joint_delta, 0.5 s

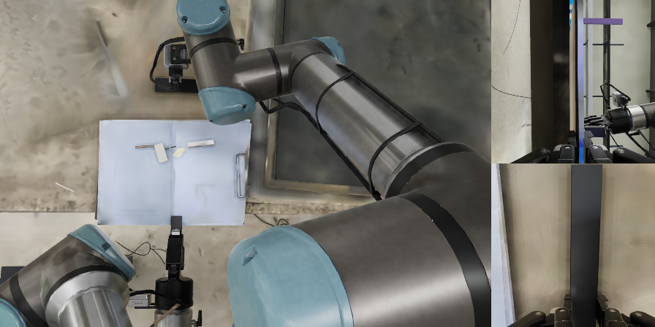R joints 105 -70 117 -134 -98 105, 459 -59 17, 0 -15 -99, 100 0 -1, 29. L joints -52 -48 145 -94 -52 -92, 167 30 9, 100 -1 4, -4 0 100, 10. Camera 153 -12 863, 16 -12 -98, 0 -99 12

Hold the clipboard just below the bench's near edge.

R500500499500500500521 L501505500495501499540
